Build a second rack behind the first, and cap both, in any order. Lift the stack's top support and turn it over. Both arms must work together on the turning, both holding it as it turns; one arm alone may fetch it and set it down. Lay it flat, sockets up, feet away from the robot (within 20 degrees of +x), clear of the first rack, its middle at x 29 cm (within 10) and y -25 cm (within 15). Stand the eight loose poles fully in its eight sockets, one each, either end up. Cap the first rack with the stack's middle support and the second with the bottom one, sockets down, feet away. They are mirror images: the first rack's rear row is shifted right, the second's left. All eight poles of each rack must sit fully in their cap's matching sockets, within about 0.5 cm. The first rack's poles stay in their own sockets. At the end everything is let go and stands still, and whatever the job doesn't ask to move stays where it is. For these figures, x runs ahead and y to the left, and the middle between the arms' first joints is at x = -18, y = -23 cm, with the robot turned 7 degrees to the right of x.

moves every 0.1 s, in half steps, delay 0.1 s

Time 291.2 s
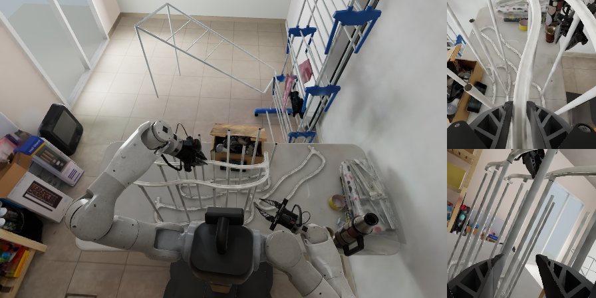C556 R541756351412493547546459579036e601735246 L484716379562578505503504400014e408669305

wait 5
L501500502
L501504502497500499490
L500506500493500500490
L500508500491500500490
L501506502493500500490
L500504500
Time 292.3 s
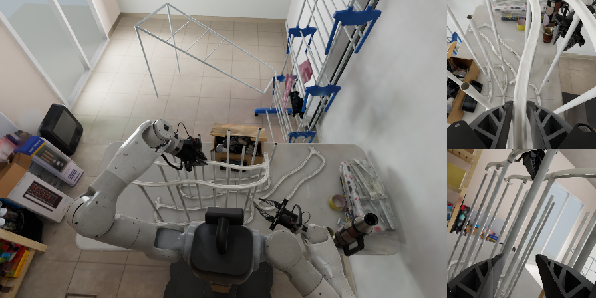C556 R541756351412493547546459579036e601735246 L484717379562578501503499400014e408669307

hold
L497500499
L496500498500502500490
L495500499
L495500499
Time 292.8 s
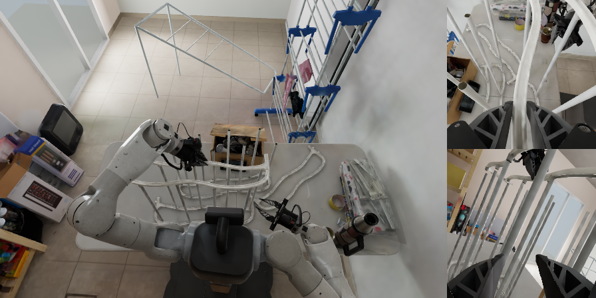C556 R541756351412493547546459579036e601735246 L484717378562578500503498400014e408669308

L496500500
hold
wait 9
L500502500503500501490
L500502500504500500490
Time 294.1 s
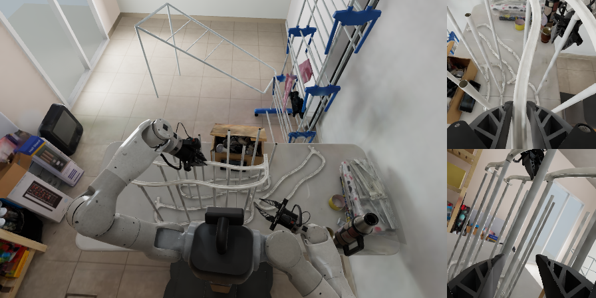C556 R541756351412493547546459579036e601735246 L484717378562578500503498400014e408669307

L500502500
L500502500504500500490
L500502500
L499502498504500500490
